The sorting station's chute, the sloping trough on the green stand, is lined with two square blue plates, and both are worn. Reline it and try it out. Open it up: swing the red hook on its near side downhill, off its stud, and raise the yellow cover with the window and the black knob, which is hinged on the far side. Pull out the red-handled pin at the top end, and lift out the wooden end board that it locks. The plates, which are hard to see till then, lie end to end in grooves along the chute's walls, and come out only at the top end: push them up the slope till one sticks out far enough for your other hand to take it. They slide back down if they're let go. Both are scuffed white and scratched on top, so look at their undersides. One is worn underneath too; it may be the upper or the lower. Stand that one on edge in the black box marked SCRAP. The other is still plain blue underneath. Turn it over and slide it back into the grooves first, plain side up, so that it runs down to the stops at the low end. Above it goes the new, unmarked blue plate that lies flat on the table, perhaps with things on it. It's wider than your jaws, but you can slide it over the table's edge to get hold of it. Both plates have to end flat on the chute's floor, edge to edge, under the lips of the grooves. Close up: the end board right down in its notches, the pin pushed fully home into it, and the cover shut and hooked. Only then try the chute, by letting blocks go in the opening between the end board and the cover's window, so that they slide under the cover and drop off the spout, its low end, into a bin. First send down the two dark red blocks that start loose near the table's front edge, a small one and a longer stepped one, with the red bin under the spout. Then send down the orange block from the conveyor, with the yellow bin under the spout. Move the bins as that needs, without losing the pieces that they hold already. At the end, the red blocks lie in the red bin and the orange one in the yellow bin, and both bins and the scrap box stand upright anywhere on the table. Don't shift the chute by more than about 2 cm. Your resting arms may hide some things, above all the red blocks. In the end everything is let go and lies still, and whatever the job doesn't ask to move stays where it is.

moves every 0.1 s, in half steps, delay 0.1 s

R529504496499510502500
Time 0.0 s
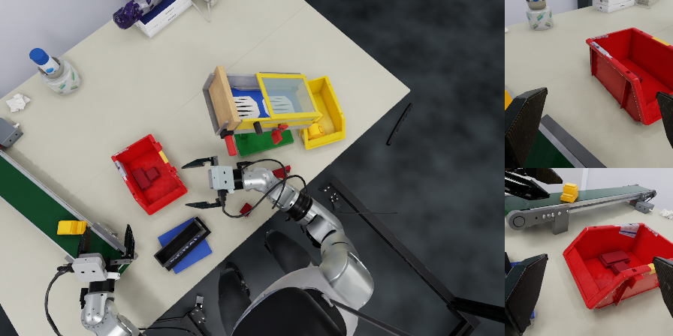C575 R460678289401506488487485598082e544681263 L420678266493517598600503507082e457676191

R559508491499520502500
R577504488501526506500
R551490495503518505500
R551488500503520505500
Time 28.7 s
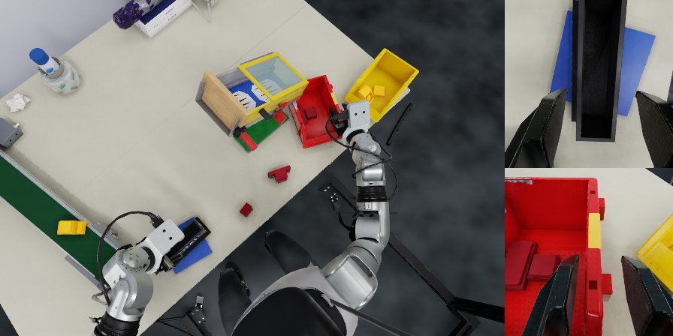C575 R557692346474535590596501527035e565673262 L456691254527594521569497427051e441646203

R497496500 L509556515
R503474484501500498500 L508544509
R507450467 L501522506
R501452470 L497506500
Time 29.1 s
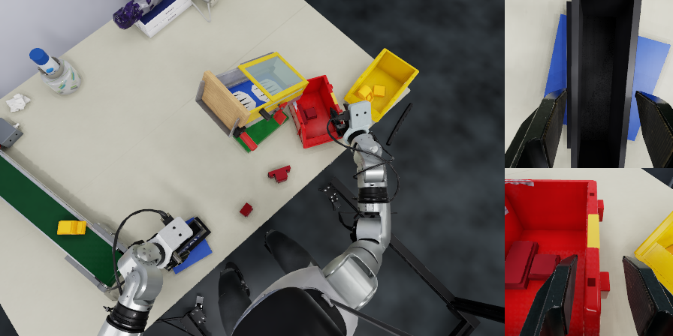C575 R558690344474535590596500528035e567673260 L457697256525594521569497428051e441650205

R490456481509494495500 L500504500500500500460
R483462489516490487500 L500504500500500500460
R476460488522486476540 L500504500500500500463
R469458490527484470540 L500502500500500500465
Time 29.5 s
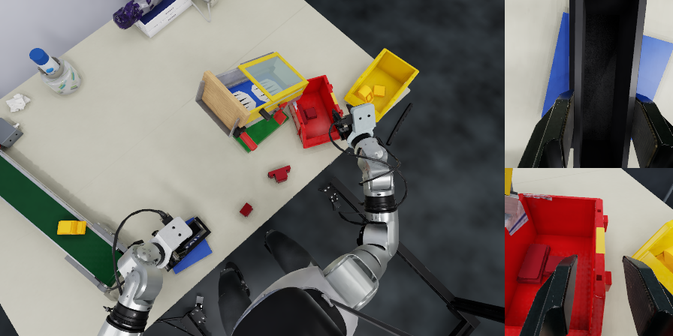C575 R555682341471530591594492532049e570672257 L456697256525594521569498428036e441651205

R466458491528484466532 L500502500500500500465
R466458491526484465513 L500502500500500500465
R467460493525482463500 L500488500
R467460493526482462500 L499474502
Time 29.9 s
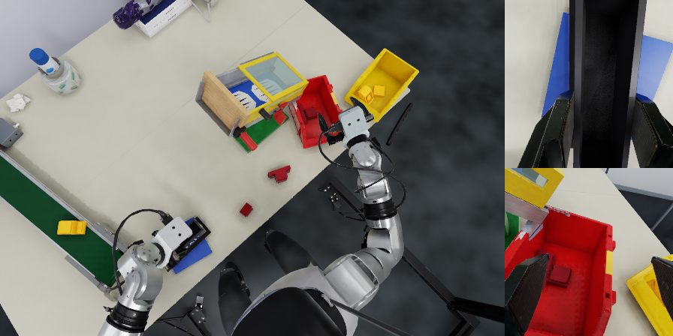C575 R550676339467523592587468539080e572671255 L456697256525594521569498428036e441650205

R467466493526484462500 L492472509500498500490
R465468492528484463500 L486472520503498500490
R467474493525484466500 L470482540503492500490
R468480495522484469500 L455486556503488500490
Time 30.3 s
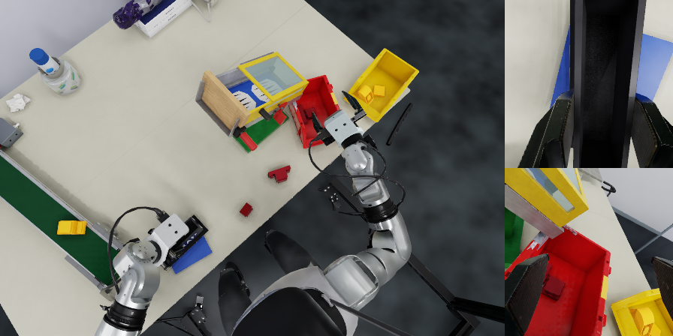C575 R544670338461517591573445541080e574668255 L454695258525594521571496430036e441649208

R476484498517488475500 L453490555502490501490
R476488498517488475500 L444490553500488503490
R476490498520488475500 L445490555502488501490
R476492498519488477500 L446488557503488503490
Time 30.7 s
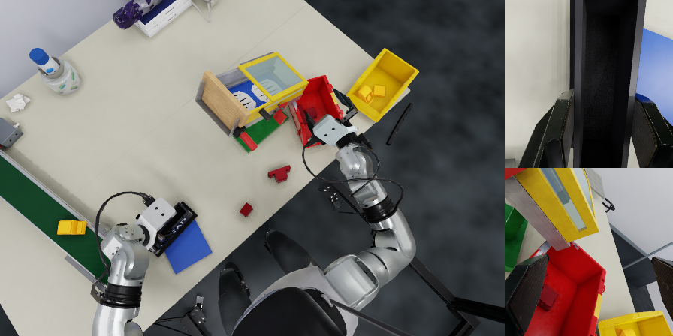C575 R539668338456513589560431540080e575667256 L446695268524595522576496435036e443649215

R470498499520486475500 L448488548503488503490
R467500499523486472500 L454488540503490503490
R476500501518490478500 L468488530503494503490
R476500501516488480500 L478492518
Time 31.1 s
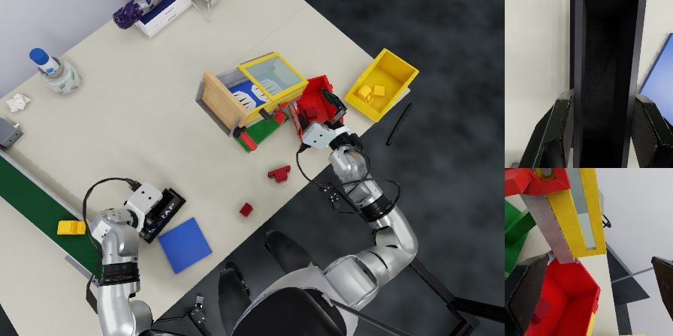C575 R533668337449510586546419537080e575666257 L439696275522595524580496440036e446648222

R477502502517488483500 L487494513
R476502504517488483500 L491494514503500503490
R482504503511492486500 L493492512
R493500502508496491500 L494494511
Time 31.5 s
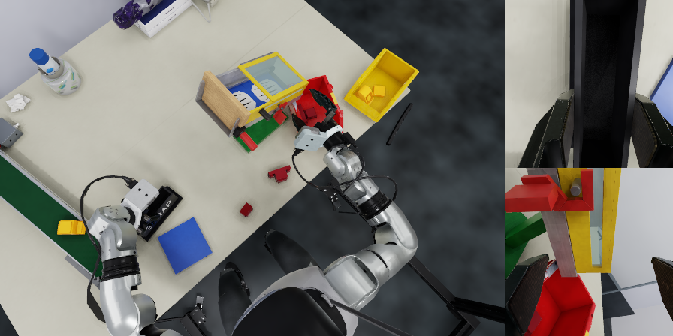C575 R528668337444508582536413533080e575665259 L438698276522595523581495441036e447649225

L495496509
R505496504 L498500509
R506498505 L499504507
R506498505 L498506506
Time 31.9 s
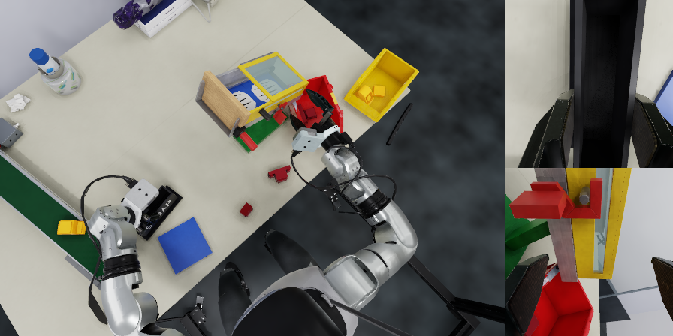C575 R528669337443508582534412532080e574665259 L438699276522595524580497441036e447649225

R505498504 L499504504
R503498503 L500502503
hold
hold
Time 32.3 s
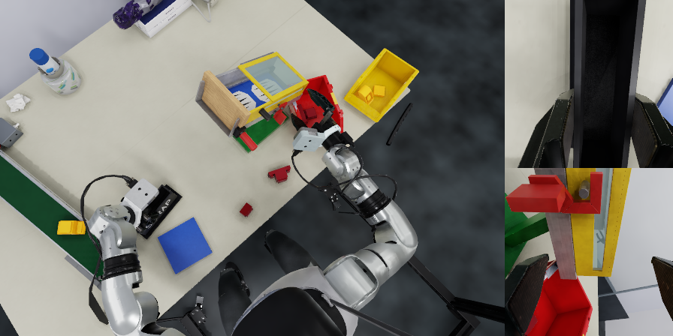C575 R529669337444508582534411532080e574665259 L438699277522594525580497441036e447649225

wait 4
R495510503 L502502501500500500525
R491522508502500501500 L502502501500500500525
R488528508 L502502501500500500521
R489530507 L500496503500500500505
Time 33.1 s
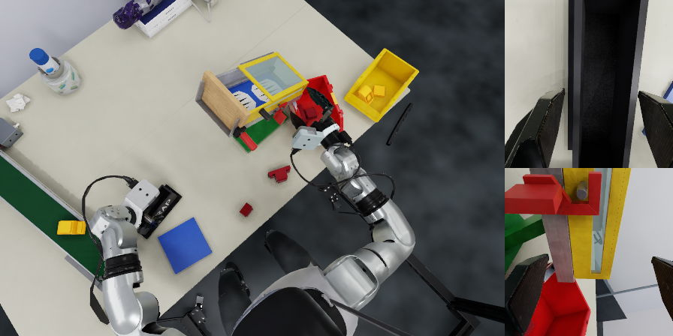C575 R528670339444506583534411530080e573666260 L438700277521594525581497441059e447649225

R488520511 L495468493502502501500
R486514514 L489438486
R486512514 L493432484502506501500
R483512517 L505450491501516506500
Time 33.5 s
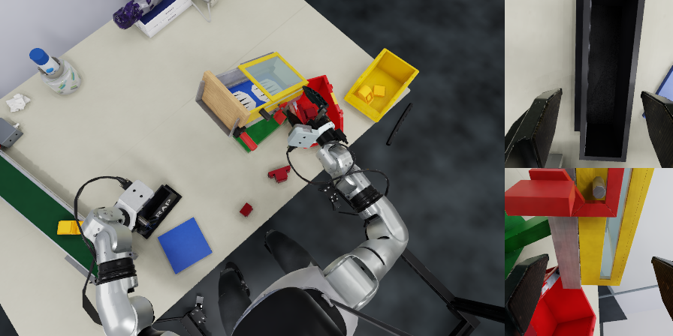C575 R526671342444506583534411530080e570667263 L435692275519595525580500440060e446647223

R481512523 L513464493502526510500
R477512528 L517470495505536517500
R476518529 L519474495506542521500
R483516517 L518478497506544521500
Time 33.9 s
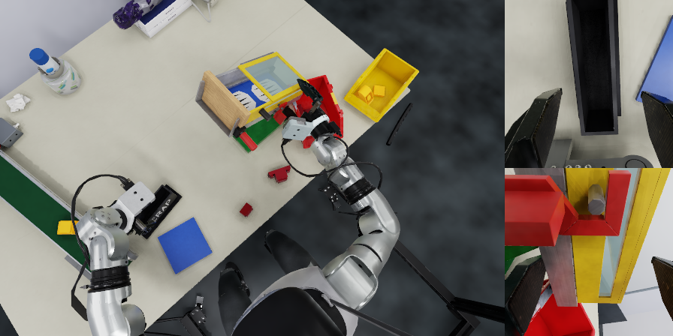C575 R522671347444505583535411529080e567667266 L437687273517596524568506427060e444643220

R492516506 L518480497506546521500
R495512496498498499460 L520482498506546521500
R495508496497498500460 L519482495505546522500e496476486
R494502498499498502460 L519484495504544521500e496476489
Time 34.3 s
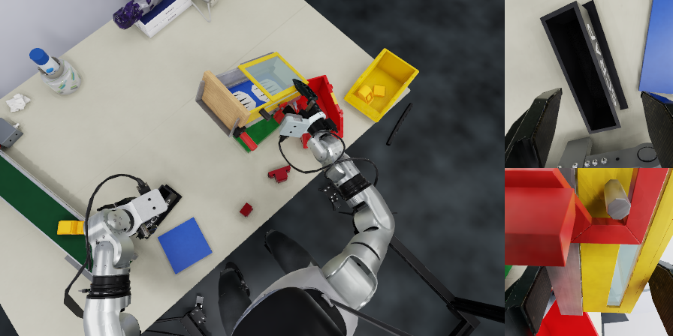C575 R521673348444508582534411531063e565667268 L440685272511597523544516412060e443642217

R496498499502498501460 L522490495503544518500
R497498500502498501460 L525498495501544514500
R497498500502498501460 L521494496503546518500
L515496497503546518500
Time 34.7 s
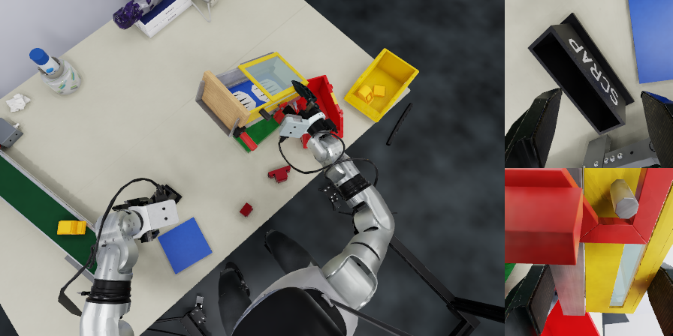C575 R521673348443507582534411531063e565667268 L444684271507598521518519403060e442639215

L517498495503544518500
L515500497503544518500
L515502497502544520500
L513504497502546520500
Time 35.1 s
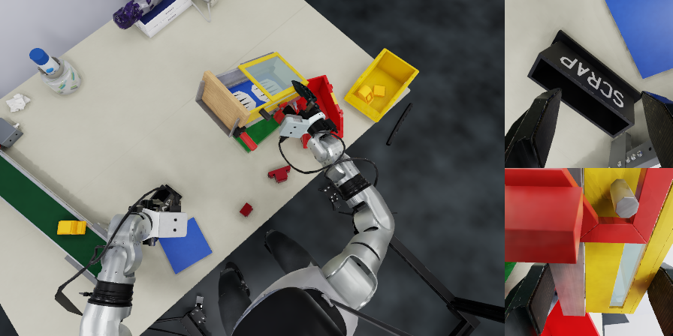C575 R521673348443507582534411531063e565667268 L447685270503598520489520403060e442639214

L511506496500544518500
L511510496500544518500
L510510498500544518500
L508512499500546518500
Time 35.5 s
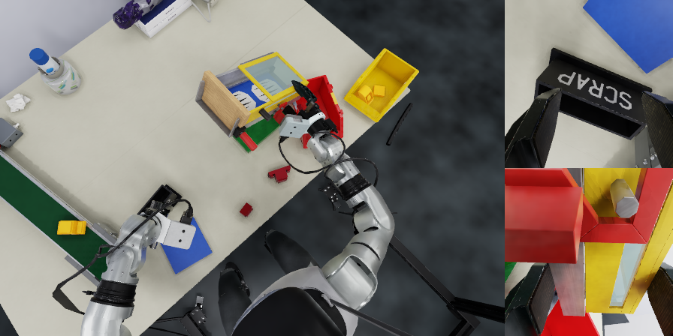C575 R521673348443507582534411531063e565667268 L449688268497598519462516409060e442639215

L507514498500546518500
L503516500500544518500
L503516500500544518500
L502508501500528513500
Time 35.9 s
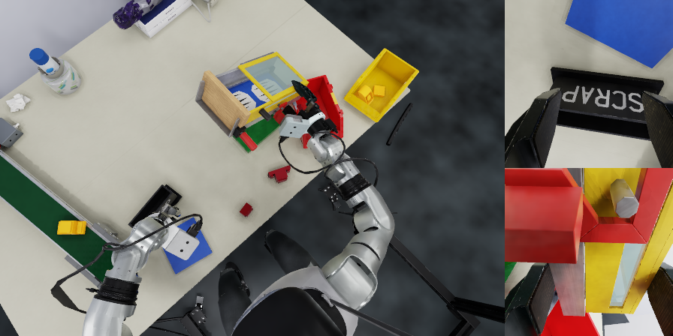C575 R521673348443507582534411531063e565667268 L450691268493598520436511424060e442639215

L499508502500526513500
L497508503501528514500
L497508503503528513500
L495508503503528513500
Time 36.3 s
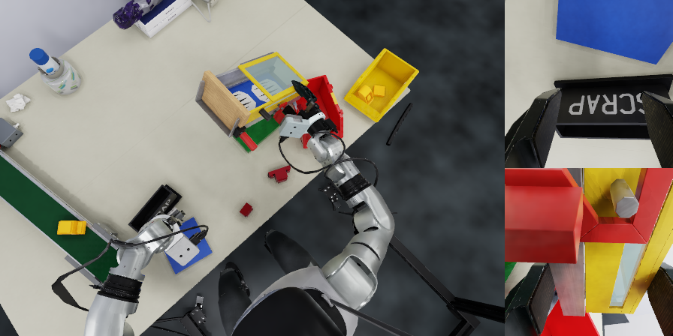C575 R521673348443507582534411531063e565667268 L450693268488597521424505435060e442639216

L496510505501530514500
L495510503500526513500
L495504503501516508500
L495498503502506504500
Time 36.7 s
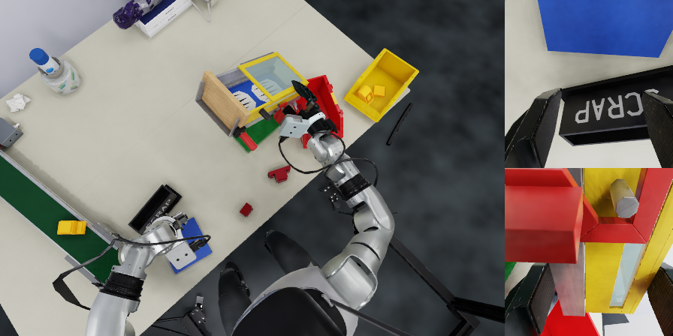C575 R521673348443507582534411531063e565667268 L450695268486596522415499448060e442640217

L499496504
L499496504
L499496504
L499496504
L499496504
L497496503
L499496502
hold
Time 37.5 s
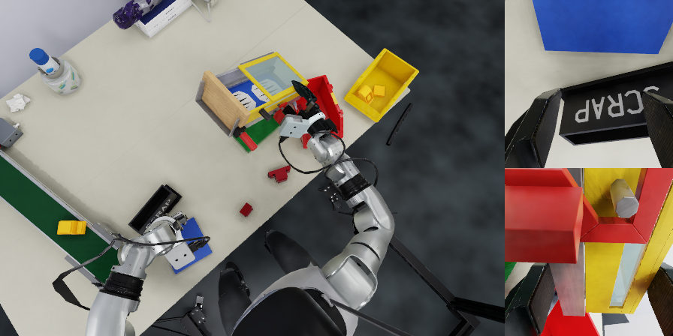C575 R521673348443507582534411531063e565667268 L449695268485596523414499449060e442640217

hold
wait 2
R501500493500506500490
R504498485500510500490
R508498481500514500490
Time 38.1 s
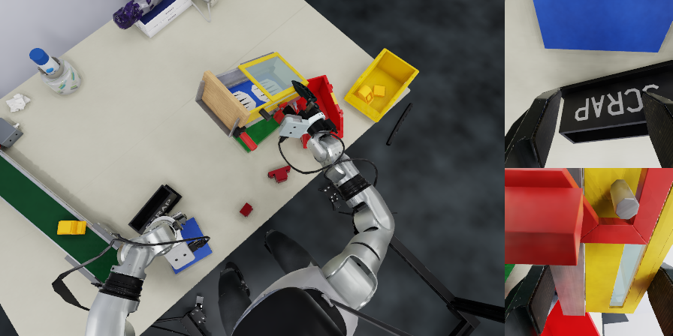C575 R522673347446507584534411530063e565668267 L449695268485596524414499448060e442640217

R509498479500514500490
R511498478500516500490
R509498476500516500490
R509498476500516500490
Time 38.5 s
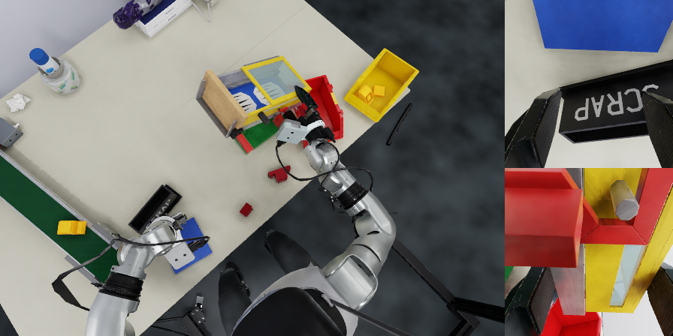C575 R523673343454507588537411527063e566670265 L449694268485596524414499448060e442640217

R508498478502516501490
R508498478502516501490
R509498476502516501490
R507498475500516500490
